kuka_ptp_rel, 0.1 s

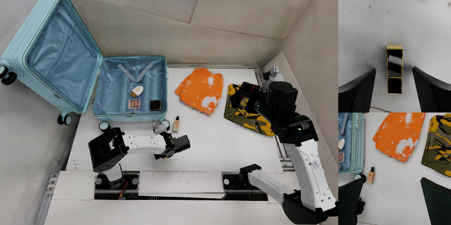R joints 17 54 79 -53 6 23, 252 -235 353, 87 16 -46, 1 -95 -31, 95. L joints -68 94 52 -47 -31 -87, 151 87 25, 47 19 -86, 34 -94 -2, 61. Camera -168 52 955, 51 1 -86, 0 -100 0

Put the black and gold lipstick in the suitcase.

L: PTP_REL {A1 0.08, A2 0.01, A3 -0.01, A4 0.04, A5 0.00, A6 0.10}
L: GRIP(60.1)
